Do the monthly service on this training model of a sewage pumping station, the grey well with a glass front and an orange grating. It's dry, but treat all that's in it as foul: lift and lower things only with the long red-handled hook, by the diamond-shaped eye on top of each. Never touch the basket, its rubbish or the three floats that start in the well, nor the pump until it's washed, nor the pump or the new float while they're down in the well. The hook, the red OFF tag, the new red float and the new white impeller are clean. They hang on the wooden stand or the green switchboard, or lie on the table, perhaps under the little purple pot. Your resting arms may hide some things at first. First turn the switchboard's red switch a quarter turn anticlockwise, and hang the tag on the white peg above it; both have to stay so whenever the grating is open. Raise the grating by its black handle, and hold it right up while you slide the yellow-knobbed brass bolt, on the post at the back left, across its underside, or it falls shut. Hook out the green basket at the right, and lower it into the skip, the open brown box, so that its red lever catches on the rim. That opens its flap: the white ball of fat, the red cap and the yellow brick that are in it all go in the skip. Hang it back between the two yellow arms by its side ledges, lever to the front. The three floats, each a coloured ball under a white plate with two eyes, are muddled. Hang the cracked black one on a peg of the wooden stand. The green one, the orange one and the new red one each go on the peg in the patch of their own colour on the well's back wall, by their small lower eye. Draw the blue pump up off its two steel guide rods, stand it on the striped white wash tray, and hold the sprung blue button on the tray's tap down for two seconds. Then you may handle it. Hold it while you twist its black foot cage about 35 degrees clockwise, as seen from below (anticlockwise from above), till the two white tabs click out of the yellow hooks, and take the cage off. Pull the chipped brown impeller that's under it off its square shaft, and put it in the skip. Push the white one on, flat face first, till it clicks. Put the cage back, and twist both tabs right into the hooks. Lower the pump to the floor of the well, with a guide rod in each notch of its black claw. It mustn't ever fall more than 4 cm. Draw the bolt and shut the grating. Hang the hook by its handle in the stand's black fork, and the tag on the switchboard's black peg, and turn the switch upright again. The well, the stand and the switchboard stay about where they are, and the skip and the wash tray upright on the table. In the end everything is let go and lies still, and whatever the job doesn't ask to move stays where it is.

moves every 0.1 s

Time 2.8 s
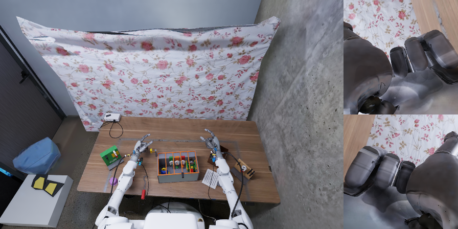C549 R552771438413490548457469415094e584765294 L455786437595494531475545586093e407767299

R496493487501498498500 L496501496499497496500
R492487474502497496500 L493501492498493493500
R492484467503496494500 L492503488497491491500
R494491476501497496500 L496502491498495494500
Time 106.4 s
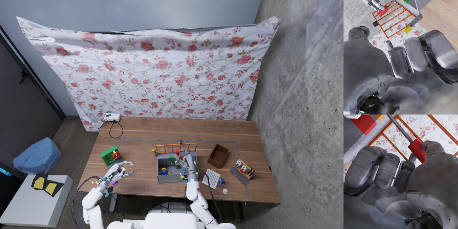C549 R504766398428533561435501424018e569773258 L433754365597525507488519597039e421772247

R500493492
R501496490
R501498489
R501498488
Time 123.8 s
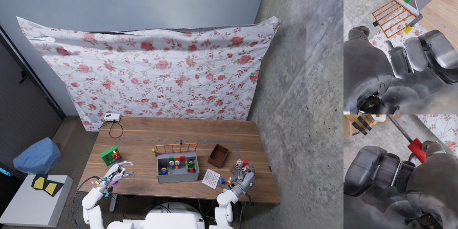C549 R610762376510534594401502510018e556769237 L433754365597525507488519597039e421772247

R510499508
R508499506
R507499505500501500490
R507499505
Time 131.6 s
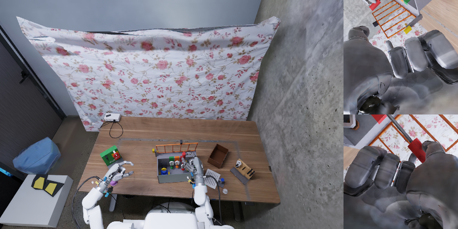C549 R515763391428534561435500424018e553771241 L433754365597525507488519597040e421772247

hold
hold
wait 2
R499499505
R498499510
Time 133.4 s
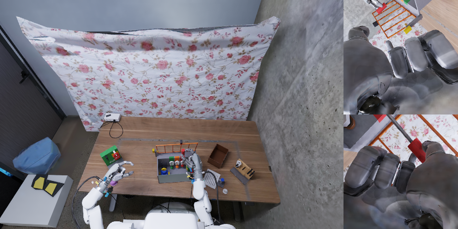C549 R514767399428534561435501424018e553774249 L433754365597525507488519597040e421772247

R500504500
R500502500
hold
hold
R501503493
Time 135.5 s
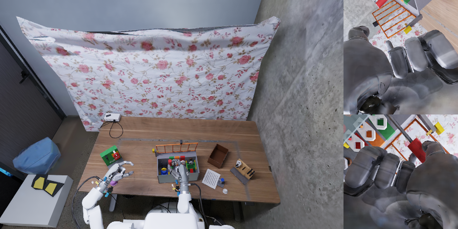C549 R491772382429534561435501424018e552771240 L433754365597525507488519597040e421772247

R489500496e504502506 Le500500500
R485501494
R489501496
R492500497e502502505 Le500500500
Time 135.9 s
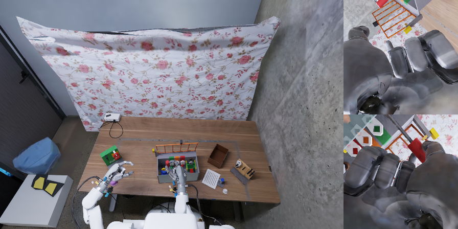C549 R487773381428534561435501424018e553771242 L433754365597525507488519597040e421772247

R492500498
R493499498e504502507 Le500500500
R490500497
R490501497
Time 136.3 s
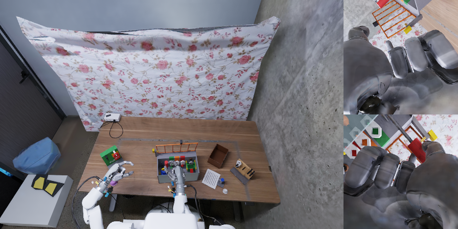C549 R485773380429534561435501424018e554772243 L433754365597525507488519597040e421772247

R492500497e502502505 Le500500500
R493500497
R492499497
R491500497
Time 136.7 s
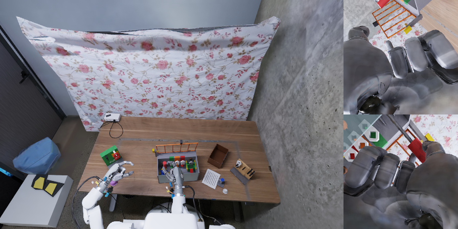C549 R482773379428534561435501424018e554772244 L433754365597525507488519597040e421772247

R494500498e501502505 Le500500500
R494500498
R492499497
R493500498
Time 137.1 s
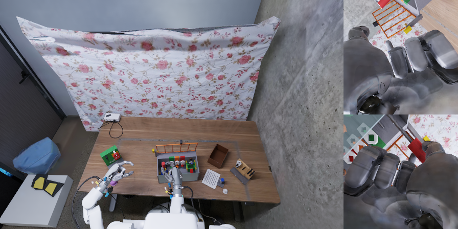C549 R480774379428534561435501424018e554773245 L433754365597525507488519597040e421772247

R497500499
hold
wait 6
R499498507501501501490
R499498514501501502490
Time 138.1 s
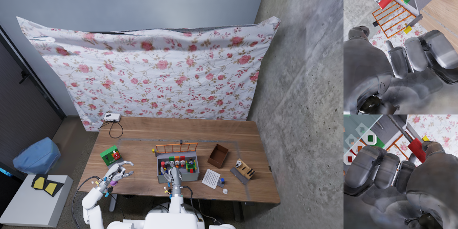C549 R480773380428533562435501424018e553773246 L433754365597525507488519597040e421772247

R499499518
R500499519
R500494513
R500490507
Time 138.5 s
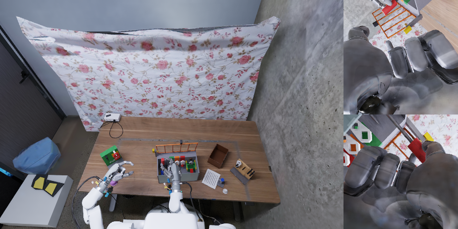C549 R479772385428532562435500424018e551774250 L433754365597525507488519597040e421772247

R501487503
R500485501
R499480500
R499473500
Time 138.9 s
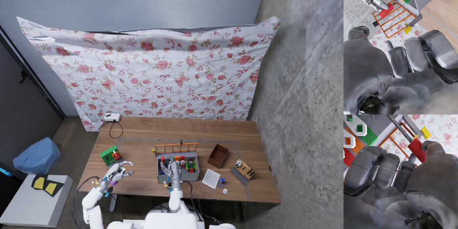C549 R480767386429533562435500424018e550775251 L433754365597525507488519597040e421772247

R499479500e503502507 Le500500500
R500477500
R499473500
R499463500
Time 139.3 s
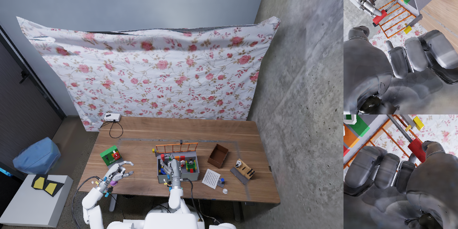C549 R480760386429534562434500424018e550775253 L433754365597525507488519597040e421772247

R499462500
R499475500e499502511 Le500500500
R499468500
R499458500
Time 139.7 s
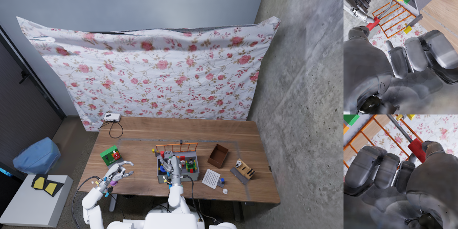C549 R480750386429534562434500424018e549776258 L433754365597525507488519597040e421772247

R500443500
R500442499502499502490
R513463494505499502490
R526483489508500501490
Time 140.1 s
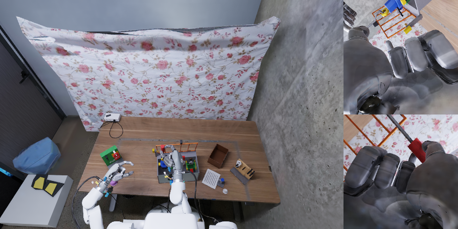C549 R483730384428530563435503424018e547777267 L433754365597525507488519597040e421772247

R531503490506501499490
R534506492505502499490
R538504492507502499490
R536504492506502498490
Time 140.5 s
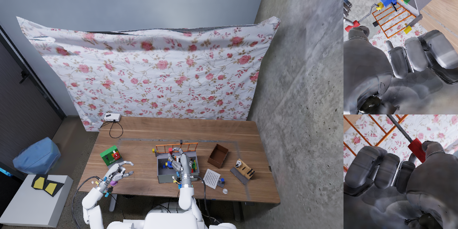C549 R495731380429525566434511425018e560774254 L433754365597525507488519597040e421772247

R537505493505503498490
R538503493506503499490e526483466
R536503494506503498490
R537503495505503498490
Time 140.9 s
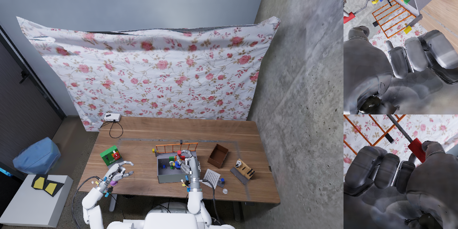C549 R507731377431520570433517428018e570769243 L433754365597525507488519597040e421772247

R539502496505503498490
R536501496505503497490
R536500498505504497490
R538499499504504498490
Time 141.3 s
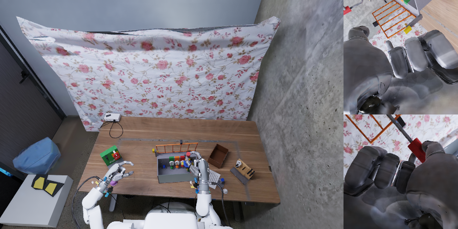C549 R519730375433516573431523432018e576763236 L433754365597525507488519597040e421772247

R535499499503504498490
R535498501503505498490e501491485
R537497502502506499490e498493487
R535498503501506499490
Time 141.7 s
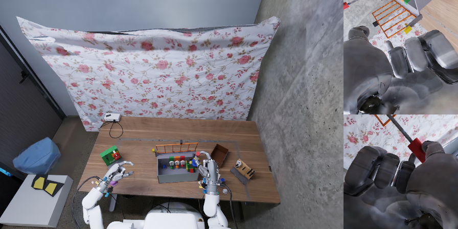C549 R534729375439514578427527438018e577759230 L433754365597525507488519597040e421772247

R535500504499507499490
R537501505498509501490
R533501505497508501490
R532506504495509502490
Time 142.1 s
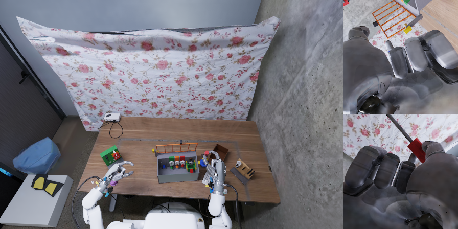C549 R546730377446516583421524444018e576758228 L433754365597525507488519597040e421772247

R533511504492510503490
R527512503492509504490
R523515500492509504490
R523521498491509505490
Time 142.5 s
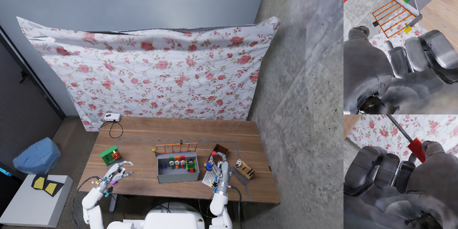C549 R557736378457523587413515453018e572759226 L433754365597525507488519597040e421772247

R519520498492508505490
R515524497492506505490
R513528496493506505490
R511525496494505504490e485500494
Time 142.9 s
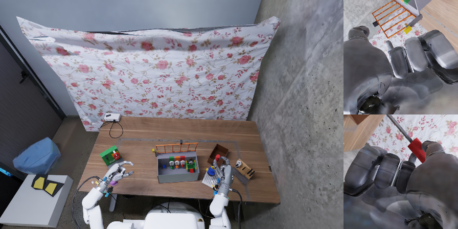C549 R565747376464531588408503462018e567759224 L433754365597525507488519597040e421772247

R505529498497502502490e488499493
R501534499
R501540499
R501536499
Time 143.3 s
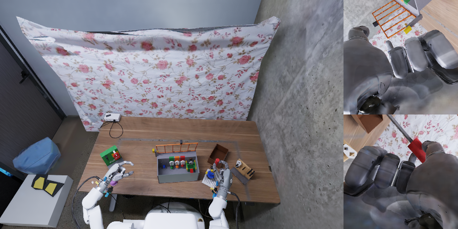C549 R565758376465531588407501462018e564759223 L433754365597525507488519597040e421772247

R500526499
R500520499
R500517499
R500513500
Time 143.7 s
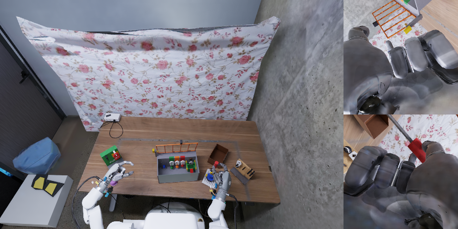C549 R566768376465532588407501463018e564759223 L433754365597525507488519597040e421772247

R500510500
R500507500
R500507500
R500507501
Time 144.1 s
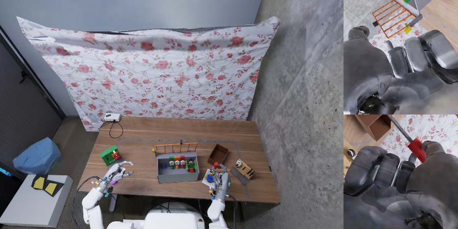C549 R566771376465532588407501463018e564759223 L433754365597525507488519597040e421772247

R500507501
R500508500
R500506500
R500504500
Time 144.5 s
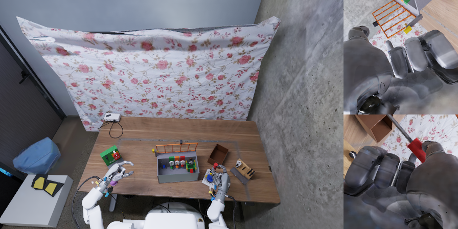C549 R566773376465532588407501463018e564759223 L433754365597525507488519597040e421772247

hold
hold
hold
R498501494499499500490
R495502487499498500490
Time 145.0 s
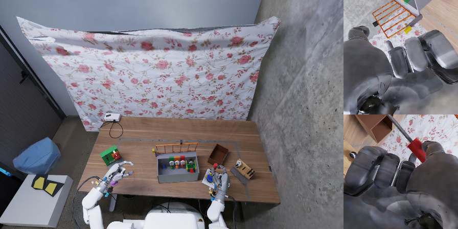C549 R565773375464532588408501462018e564758222 L433754365597525507488519597040e421772247

R493495482
R494487480
R509477480502505500490
R523474481504510501490
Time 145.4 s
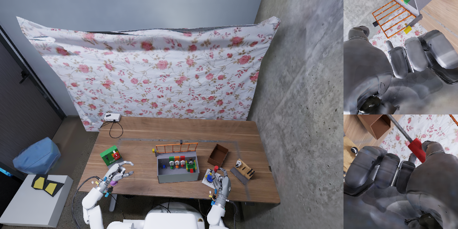C549 R566767368467530589406501465018e563753216 L433754365597525507488519597040e421772247

R533489485504511500490
R535503488503510500490
R537514490501511500490
R525511493501507500490
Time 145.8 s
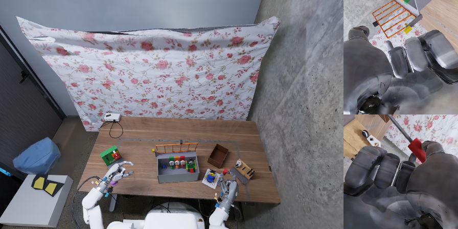C549 R578767363480526594402502479018e559752214 L433754365597525507488519597040e421772247

R524512496501506500490
R529515498500507499490
R535519498500509499490
R524512499500506500490e488508506
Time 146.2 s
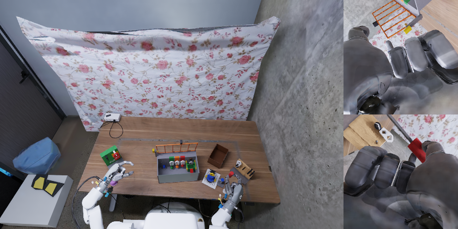C549 R588773361489525596401502488018e557755216 L433754365597525507488519597040e421772247

R524512501499505500490e487509507
R529514502499506500490
R535518503499508499490
R524512502499506499490
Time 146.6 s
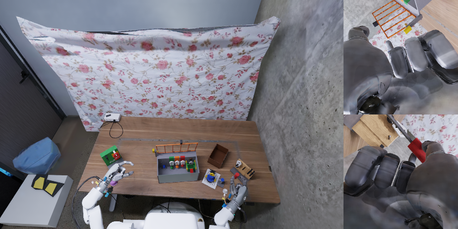C549 R598779362497527596400502496018e554758220 L433754365597525507488519597040e421772247

R525511504499505500490
R530513505498507501490
R536516506497508500490e492515518
R525509505498505500490e491511514
